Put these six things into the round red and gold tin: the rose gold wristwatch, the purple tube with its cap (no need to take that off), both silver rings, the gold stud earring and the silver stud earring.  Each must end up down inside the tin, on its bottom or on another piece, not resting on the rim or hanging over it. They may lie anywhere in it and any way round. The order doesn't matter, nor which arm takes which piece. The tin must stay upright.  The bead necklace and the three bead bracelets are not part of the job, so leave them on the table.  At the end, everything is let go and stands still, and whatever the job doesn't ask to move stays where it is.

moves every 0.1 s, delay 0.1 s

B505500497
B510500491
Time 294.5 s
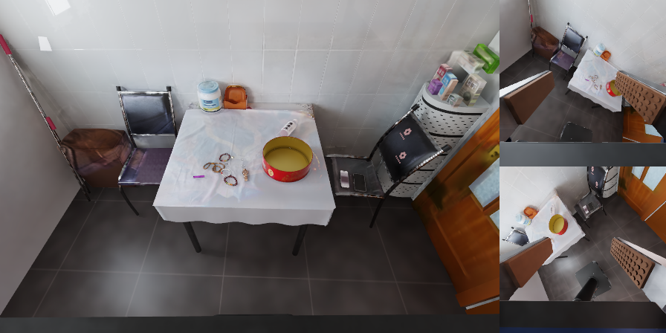C548 R629565308499584555576536446076 L369564327502562578586459531076 E500548

B515500486
B518501485
B519501483
B519501482
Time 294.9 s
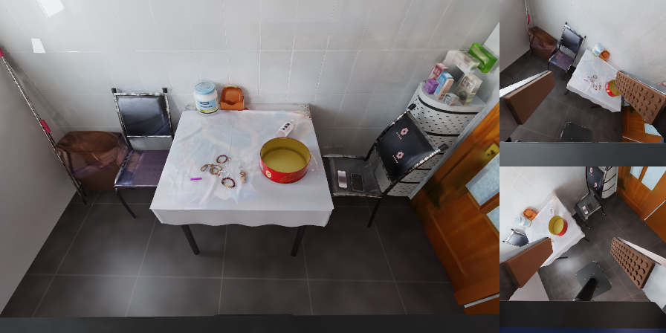C548 R627566312500584555576536446076 L368565333503562578586459530076 E500548

B519501482
B519501483
B519501483
B519501482
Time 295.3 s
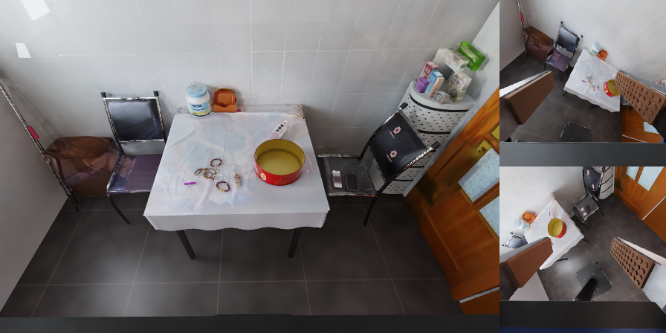C548 R627567307499584555576536446076 L368566327502562578586459530076 E500548

B519501482
B519501482
B519501482
B519501483
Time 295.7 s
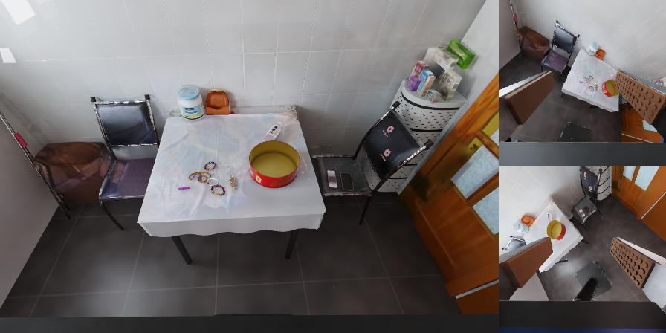C548 R628566306500584555576536445076 L369565329503562578586459529076 E500548

B519500483
B519500482
B519500482
B520500482
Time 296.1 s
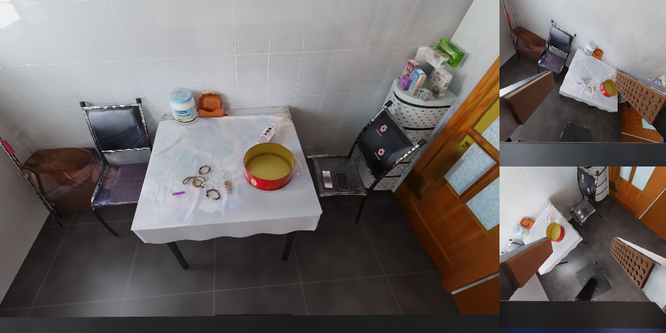C548 R627567308500584555576536445076 L367566331503562578586459529076 E500548

B520500482
B520500482
B519500482
B519500483
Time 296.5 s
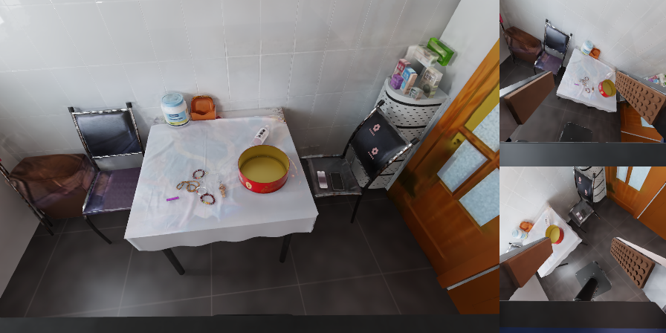C549 R628567308500584555576536446076 L368566329503562578586459530076 E500548

B519500483
B519500483
B519500482
B519500482
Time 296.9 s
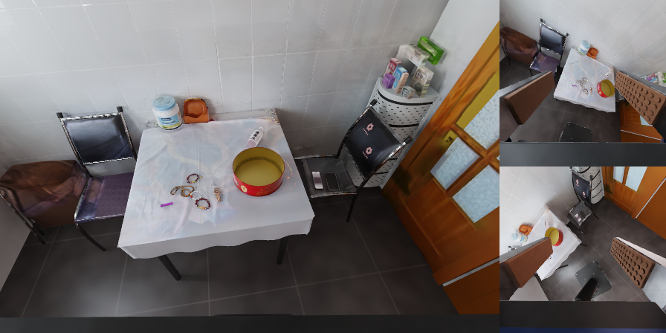C548 R629564309500584555575536445076 L370564332503562578586459529076 E500548

B519500482
B519500482
B519500482
B520500483
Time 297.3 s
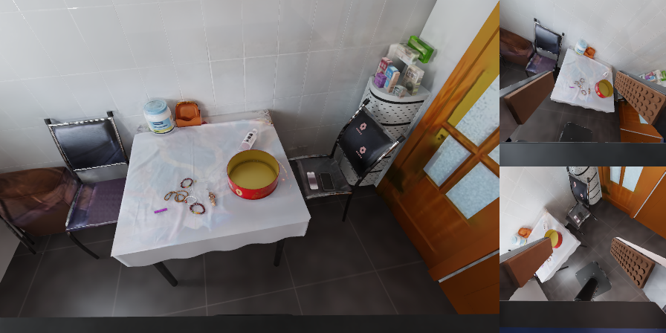C548 R626565308499584555576536446076 L366564328502562578586459530076 E500548

B520500483
B520500482
B519500482
B519500482
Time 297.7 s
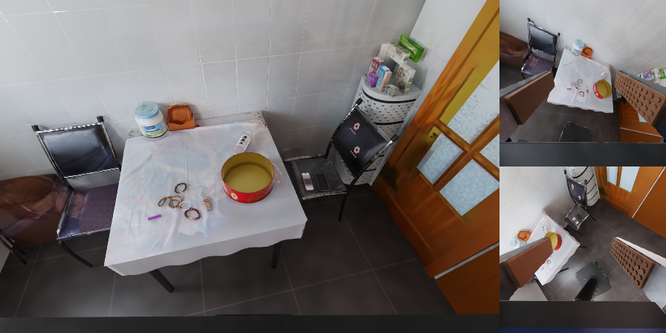C548 R627566308500584555576536445076 L368565330503562578586459530076 E500548

B519500482
B519500483
B519500483
B519500482
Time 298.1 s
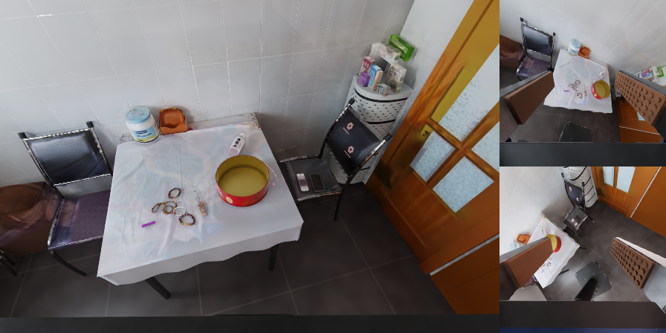C548 R633568307500584555576536446076 L373567329503562578586459530076 E500548

B519500482
B520500482
B520501482
B520501482
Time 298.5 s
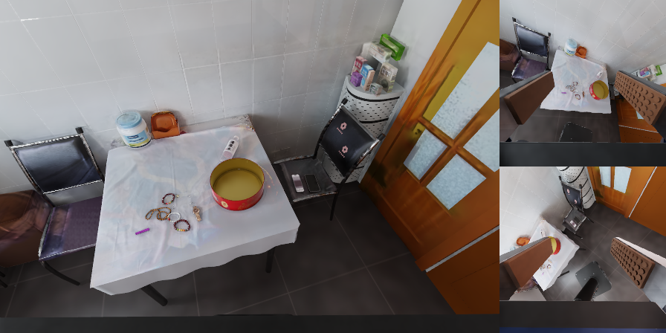C548 R630569309500584555576536445076 L371568331503562578586459529076 E500548

B520501483
B519500483
B519500482
B519500482
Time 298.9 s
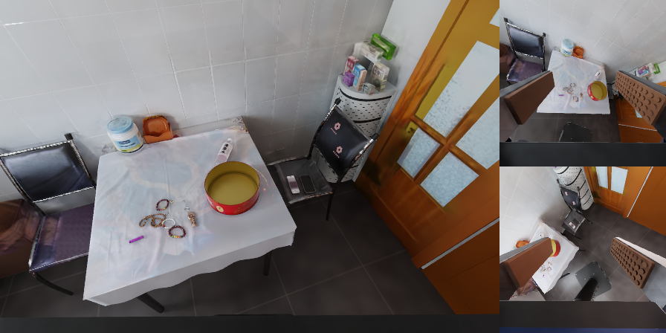C549 R627566303500584555576536445076 L367565325503562578586459529076 E500548

B519500482
B519500482
B519500483
B519500483
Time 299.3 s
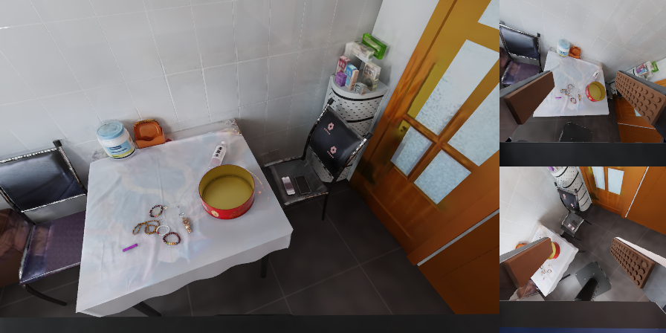C548 R629566309500584555576536445076 L369565332503562578586459529076 E500548

B520500483
B520500482
B520500482
B519501482
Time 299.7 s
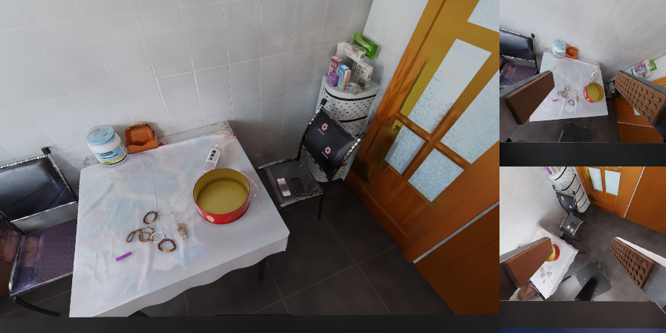C548 R634566308500584555576536445076 L375566331503562578586459529076 E500548

B519501482
B519501482
B519500482
B520500482
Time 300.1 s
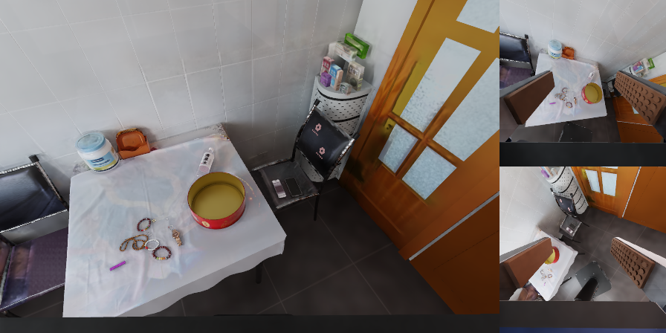C549 R630568307500584555576536446076 L370567328503562578586459530076 E500548

B520500483
B520500483
B520500483
B519500482
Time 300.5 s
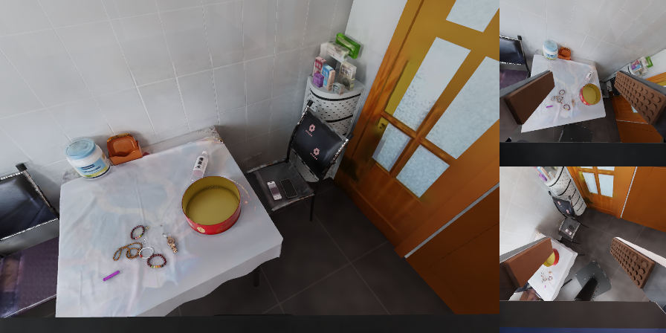C549 R627564312500584555576536446076 L368563333503562578586459530076 E500548

B519501482
B519501482
B519501482
B519500482
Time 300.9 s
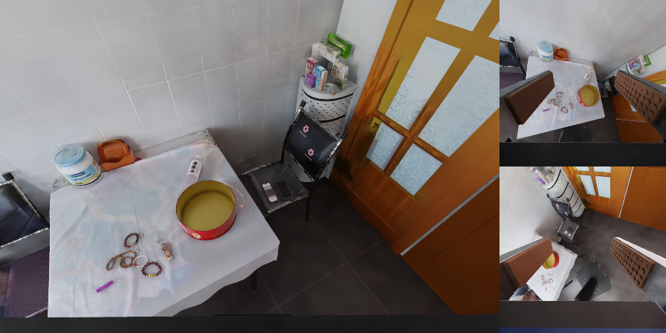C549 R626565307500584555576536445076 L367564330503562578586459529076 E500548

B519500483
B519500483
B520500482
B520501482
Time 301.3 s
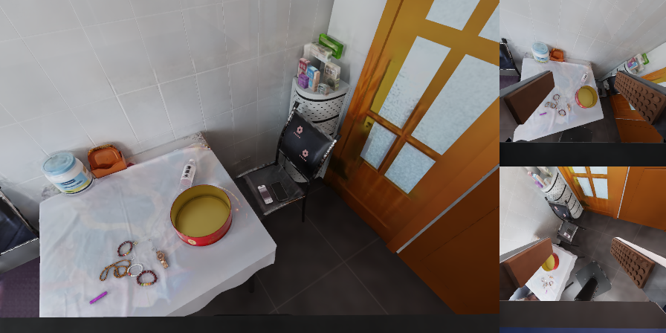C548 R627566308500584555576536445076 L368565330503562578586459529076 E500548

B520501482
B520501482
B519500482
B519500483
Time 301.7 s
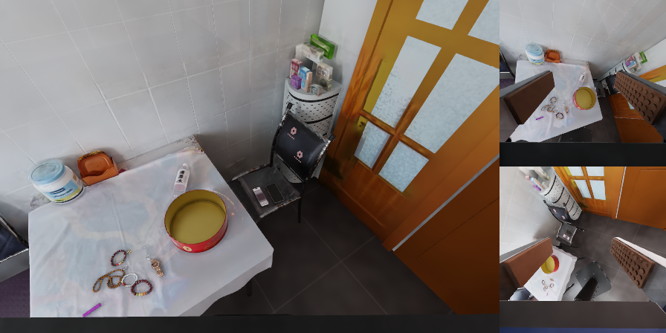C548 R628565309499584555576536446076 L368564329502562578586459530076 E500548

B519500483
B519500482
B520501482
B520501482
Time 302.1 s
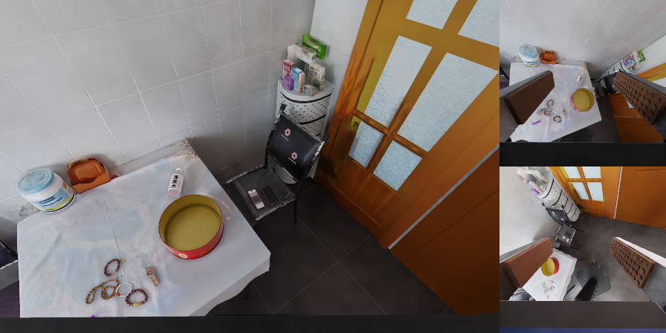C548 R628565308500584555576536446076 L369564329503562578586459530076 E500548

B520501482
B519501483
B519500483
B519500482
